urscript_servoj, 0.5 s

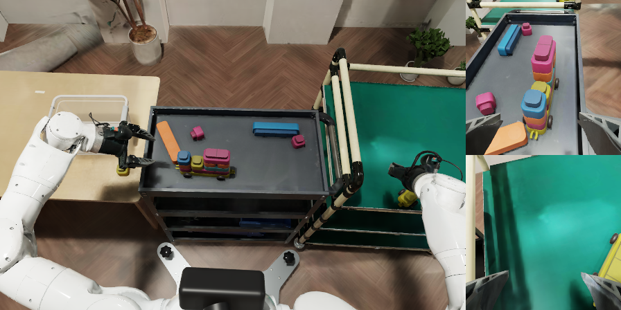R joints -49 7 42 -92 111 42 -14, 458 -545 260, 64 -10 -76, -25 -96 -9, 62. L joints -14 -21 21 -78 -60 4 -71, 470 243 298, 16 -77 -62, -98 -17 -4, 67. Camera 8 -3 1199, 45 0 -89, 4 -100 3
servoj([-0.8554, 0.1262, 0.7409, -1.6024, 1.9344, 0.7356, -0.2462]) # right
rq_move(42) # right
servoj([-0.2454, -0.3622, 0.3606, -1.3540, -1.0394, 0.0692, -1.2416]) # left
rq_move(27) # left

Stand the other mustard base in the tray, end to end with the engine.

servoj([-0.9155, 0.0536, 0.7535, -1.4957, 1.9931, 0.6810, -0.3945]) # right
rq_move(39) # right
rq_move(23) # left
